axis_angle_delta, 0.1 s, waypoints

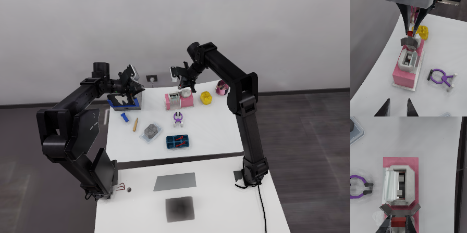R 448 -61 161, -2 50 -86, 100 9 3, 13. L 399 122 241, 27 -80 -54, -95 -32 0, 14. Camera -115 12 931, 46 -3 -89, -10 -100 -2

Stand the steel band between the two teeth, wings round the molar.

right position: -0.2 -0.1 -1.2; rotation: -0.22 0.96 -0.17 1.5; gripper: 0.0
left position: 0.0 0.0 0.0; rotation: -0.64 -0.49 -0.59 0.1; gripper: 1.4
